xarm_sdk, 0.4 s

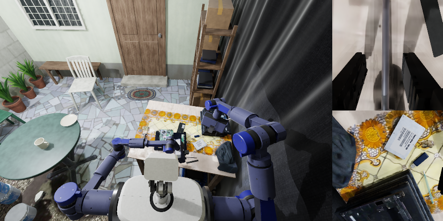R 466 -304 252, -1 -1 -100, 50 87 -1, 70. L 381 -143 21, 1 -42 -91, -100 -3 0, 23. Camera -108 -26 1096, 67 4 -74, 5 -100 0
right.set_servo_cartesian([466.0, -304.0, 252.2, -179.5, -0.2, 150.3])
right.set_gripper_position(723)
left.set_servo_cartesian([380.7, -142.6, 20.8, 180.0, -24.9, -88.3])
left.set_gripper_position(240)

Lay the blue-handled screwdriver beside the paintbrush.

right.set_servo_cartesian([466.1, -304.0, 252.0, -179.5, -0.2, 150.3])
left.set_servo_cartesian([381.8, -143.1, 20.4, 180.2, -24.9, -88.9])
left.set_gripper_position(0)
